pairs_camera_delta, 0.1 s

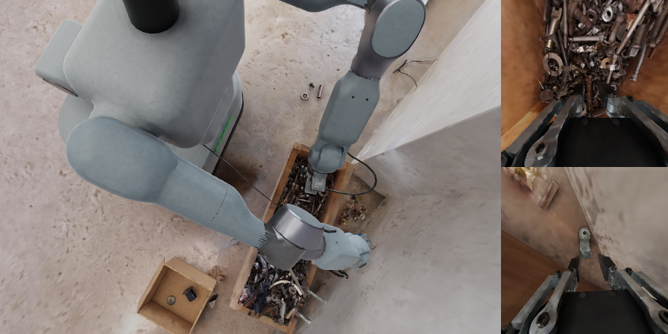R 323 365 1023, 6 39 92, 42 83 -38, 33. L 229 51 1009, 3 28 96, -98 -17 8, 24. Camera 1121, 0 -15 -99

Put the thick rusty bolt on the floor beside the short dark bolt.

R: position x=-2 y=+1 z=+7 rotation rx=+0.9 ry=+0.4 rz=-0.1 grip=-1 | L: position x=-1 y=-1 z=+4 rotation rx=-0.1 ry=-0.1 rz=-0.2 grip=-1
